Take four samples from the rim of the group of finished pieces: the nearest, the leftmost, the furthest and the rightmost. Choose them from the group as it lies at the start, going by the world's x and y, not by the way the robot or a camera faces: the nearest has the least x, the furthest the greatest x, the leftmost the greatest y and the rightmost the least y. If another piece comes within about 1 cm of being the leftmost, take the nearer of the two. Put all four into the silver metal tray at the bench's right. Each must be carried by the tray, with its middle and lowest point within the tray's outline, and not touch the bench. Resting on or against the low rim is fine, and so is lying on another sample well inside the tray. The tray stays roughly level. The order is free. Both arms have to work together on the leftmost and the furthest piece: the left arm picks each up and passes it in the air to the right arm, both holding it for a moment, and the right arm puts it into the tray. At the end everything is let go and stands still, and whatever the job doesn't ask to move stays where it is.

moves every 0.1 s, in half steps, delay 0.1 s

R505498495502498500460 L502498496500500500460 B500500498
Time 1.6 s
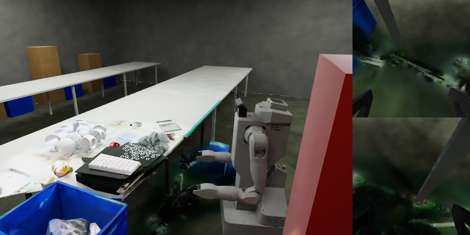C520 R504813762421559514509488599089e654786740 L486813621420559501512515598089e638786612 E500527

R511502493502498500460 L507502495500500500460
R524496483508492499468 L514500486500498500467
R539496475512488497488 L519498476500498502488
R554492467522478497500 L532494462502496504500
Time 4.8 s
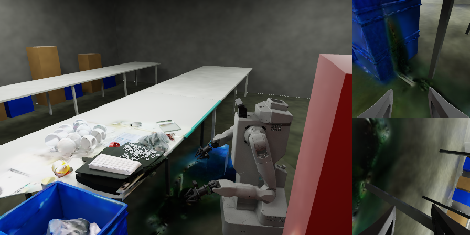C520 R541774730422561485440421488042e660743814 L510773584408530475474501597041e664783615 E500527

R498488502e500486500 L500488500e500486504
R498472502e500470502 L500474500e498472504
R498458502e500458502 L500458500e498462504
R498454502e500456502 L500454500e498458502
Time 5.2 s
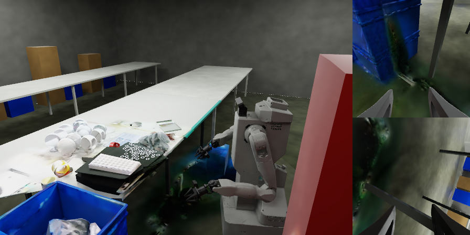C520 R541772729423561485440421488042e660741814 L510771584408531476474501597041e664781615 E500527

R500454502e500454502 L500452502e498456502
R500454502e500452502 L500452502e500456502
R498454502e500452502 L500454502e498454502
R498452500e500454500 L498454502e498454502
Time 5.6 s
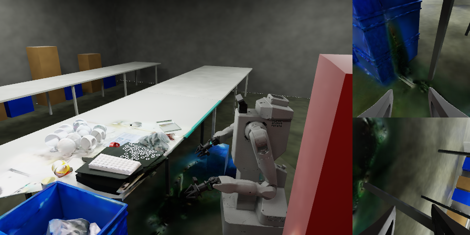C520 R541765729423561485440421488042e660735814 L510764584408531475474501597041e664775615 E500527

R498452502e500452500 L498454502e498454502
R498452502e500452502 L500452500e498454500
R498454502e500452502 L500452500e498456500
R498454502e500452502 L498454502e498456502
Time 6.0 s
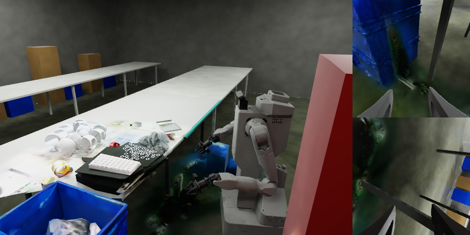C520 R541758729423561485440421488042e660728814 L510757584408531475474501597041e664767615 E500527

R498454502e500452502 L500454500e498456502
R500454502e500452502 L500452502e498454502
R498452502e500452502 L500454502e498454502
R498452502e500452502 L498454502e498454502
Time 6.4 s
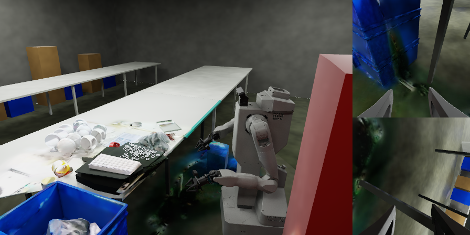C520 R541751729423561485440421488042e660721814 L510750584408531475474501597041e664761615 E500527

R498452502e500454500 L500454500e498454502
R498452502e500454502 L500454500e498456502
R500454502e500454502 L498454502e498456502
R498454502e500452502 L498454502e498454500
